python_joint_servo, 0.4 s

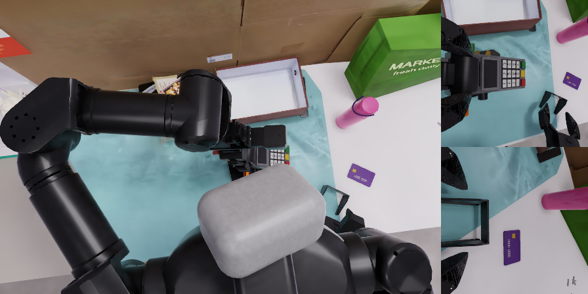R joints 80 -15 7 -133 -28 -10 -36, 86 -322 52, 59 -39 -70, -54 -84 0, 92. L joints -102 26 -91 -126 103 68 5, 251 -50 255, -7 -35 -94, -99 16 1, 54. Camera 139 44 1116, 16 -2 -99, -12 -99 0
right.servo_j([1.392, -0.260, 0.118, -2.321, -0.481, -0.168, -0.627])
right.gripper.move(0.092)
left.servo_j([-1.783, 0.455, -1.589, -2.202, 1.794, 1.187, 0.094])
left.gripper.move(0.054)

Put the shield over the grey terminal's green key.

right.servo_j([1.303, -0.330, 0.113, -2.265, -0.552, -0.166, -0.662])
left.gripper.move(0.013)
